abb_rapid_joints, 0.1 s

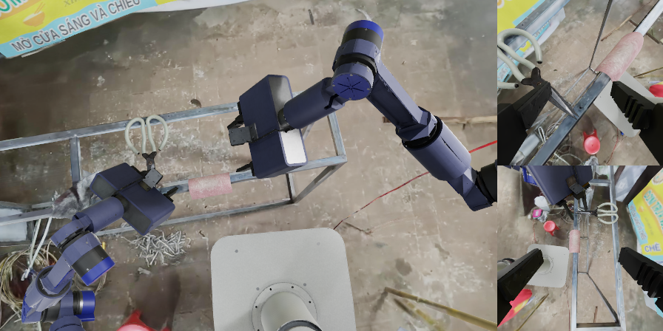R joints -8 100 46 -58 75 97 -35, 476 117 1235, -6 54 -84, 99 12 1, 76. L joints 45 66 -59 -120 -52 104 -12, 450 299 1058, 39 -38 -84, -70 -71 -1, 61. Camera 306 111 1952, 18 -1 -98, -8 -100 0
T_ROB_R: MoveAbsJ [-7.8,100.3,46.0,-58.5,75.3,97.1,-34.9], vmax, fine, tool0;
T_ROB_R: g_MoveTo 76.3;
T_ROB_L: MoveAbsJ [44.8,66.2,-59.0,-120.0,-52.2,104.3,-11.8], vmax, fine, tool0;
T_ROB_L: g_MoveTo 61.2;

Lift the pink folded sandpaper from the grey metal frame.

T_ROB_R: MoveAbsJ [-7.9,100.6,45.8,-58.3,75.3,97.1,-35.0], vmax, fine, tool0;
T_ROB_R: g_MoveTo 76.5;
T_ROB_L: MoveAbsJ [43.3,65.9,-60.5,-117.6,-58.3,104.0,-3.7], vmax, fine, tool0;
T_ROB_L: g_MoveTo 63.5;
